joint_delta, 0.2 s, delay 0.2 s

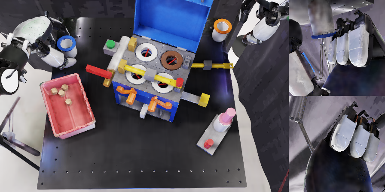R joints -14 -62 97 -140 15 95, 590 -265 133, -1 64 -76, -100 -1 0, 41, tips 31 104 73, 33 37 79, 25 75 6, 39 75 -6, 52 74 -22. L joints 40 -73 94 141 21 -126, 591 195 35, 22 -76 -61, 96 28 0, 69, tips 21 -115 72, 19 -22 75, 23 -72 9, 39 -70 -3, 56 -67 -12. Camera 149 -8 721, 40 -1 -92, 0 -100 1

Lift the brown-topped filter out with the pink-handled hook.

R500500500500500500506t500499500i500501500 L466549454471472547506t500500500i500500500
